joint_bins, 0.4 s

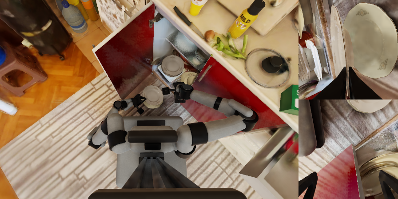R joints -73 73 -84 -139 6 54 -57, 305 -170 329, 0 0 -100, 100 4 0, 89. L joints 16 44 -18 -114 -80 -39 -12, 345 55 112, 37 -74 -56, -25 50 -83, 4. Camera -42 13 1354, 29 1 -96, 2 -100 0

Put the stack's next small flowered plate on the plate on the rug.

128 128 128 128 128 128 128 253 127 124 127 136 121 127 135 0
